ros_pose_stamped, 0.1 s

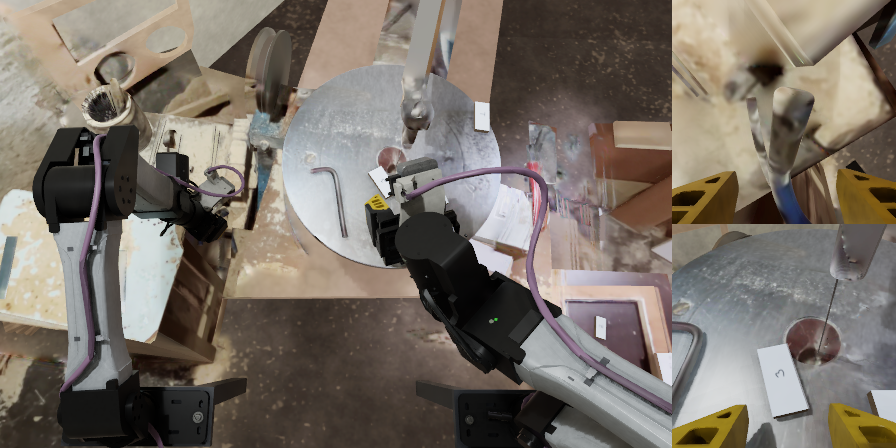R 289 -79 26, 81 25 -53, 29 -96 -1, 41. L 377 280 -383, 17 -13 -98, -62 -78 0, 52. Camera 81 7 627, 27 -1 -96, 1 -100 1
right_pose: {position: {x: 0.2890, y: -0.0791, z: 0.0255}, orientation: {x: -0.865, y: -0.125, z: -0.479, w: 0.076}}
right_gripper: {position: 0.0411}
left_pose: {position: {x: 0.3768, y: 0.2802, z: -0.3829}, orientation: {x: 0.938, y: -0.329, z: 0.101, w: 0.036}}
left_gripper: {position: 0.0515}

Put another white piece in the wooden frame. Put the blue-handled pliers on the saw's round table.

right_pose: {position: {x: 0.2977, y: -0.0733, z: 0.0185}, orientation: {x: -0.864, y: -0.139, z: -0.478, w: 0.078}}
right_gripper: {position: 0.0417}
left_pose: {position: {x: 0.3785, y: 0.2811, z: -0.3923}, orientation: {x: 0.942, y: -0.318, z: 0.099, w: 0.027}}
left_gripper: {position: 0.0520}
